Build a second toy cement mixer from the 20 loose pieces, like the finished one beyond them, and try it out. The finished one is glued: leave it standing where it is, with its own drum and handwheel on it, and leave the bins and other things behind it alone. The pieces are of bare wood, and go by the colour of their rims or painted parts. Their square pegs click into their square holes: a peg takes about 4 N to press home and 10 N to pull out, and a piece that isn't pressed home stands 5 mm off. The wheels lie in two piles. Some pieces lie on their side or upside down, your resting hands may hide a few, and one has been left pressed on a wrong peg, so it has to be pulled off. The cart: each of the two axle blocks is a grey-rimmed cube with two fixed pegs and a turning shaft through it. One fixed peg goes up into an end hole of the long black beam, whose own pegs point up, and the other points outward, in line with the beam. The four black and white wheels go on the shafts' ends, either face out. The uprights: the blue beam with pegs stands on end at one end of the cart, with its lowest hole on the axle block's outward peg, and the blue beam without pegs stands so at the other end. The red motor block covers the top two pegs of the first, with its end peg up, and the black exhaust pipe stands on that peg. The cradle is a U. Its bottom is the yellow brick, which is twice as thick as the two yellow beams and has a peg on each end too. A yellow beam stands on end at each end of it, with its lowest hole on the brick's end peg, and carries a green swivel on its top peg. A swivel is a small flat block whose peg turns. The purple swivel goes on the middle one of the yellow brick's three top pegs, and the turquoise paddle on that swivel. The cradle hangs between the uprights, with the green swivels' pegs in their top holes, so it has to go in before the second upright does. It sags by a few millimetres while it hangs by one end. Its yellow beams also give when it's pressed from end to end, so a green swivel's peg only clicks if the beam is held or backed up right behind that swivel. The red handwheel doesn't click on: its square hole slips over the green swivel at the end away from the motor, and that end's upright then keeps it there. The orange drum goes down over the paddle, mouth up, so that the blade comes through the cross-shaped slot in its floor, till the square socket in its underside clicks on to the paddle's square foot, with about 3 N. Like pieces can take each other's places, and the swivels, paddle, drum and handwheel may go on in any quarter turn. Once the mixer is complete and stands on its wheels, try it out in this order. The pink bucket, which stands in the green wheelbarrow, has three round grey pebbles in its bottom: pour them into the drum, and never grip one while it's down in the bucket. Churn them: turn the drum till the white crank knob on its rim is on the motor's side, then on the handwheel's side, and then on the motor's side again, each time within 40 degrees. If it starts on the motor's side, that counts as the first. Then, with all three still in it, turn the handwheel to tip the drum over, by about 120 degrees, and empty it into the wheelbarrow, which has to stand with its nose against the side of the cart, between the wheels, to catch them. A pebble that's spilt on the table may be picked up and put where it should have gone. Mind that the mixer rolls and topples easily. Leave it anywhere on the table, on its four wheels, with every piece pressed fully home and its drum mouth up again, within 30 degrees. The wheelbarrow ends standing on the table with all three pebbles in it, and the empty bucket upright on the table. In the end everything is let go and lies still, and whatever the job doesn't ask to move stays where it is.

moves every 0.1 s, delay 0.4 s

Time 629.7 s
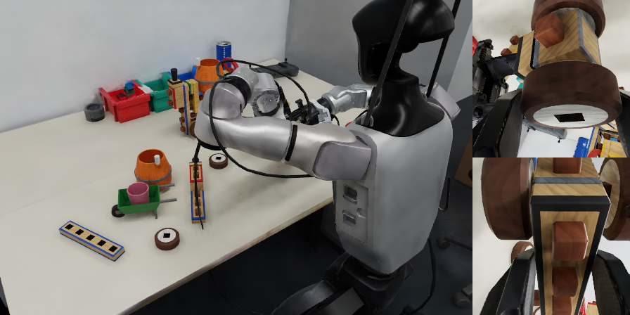C535 R526623456415529456471405493031e608608464 L524618451523582553407535486051e493577387

L499498502
L499498503
L498498502
L499498501
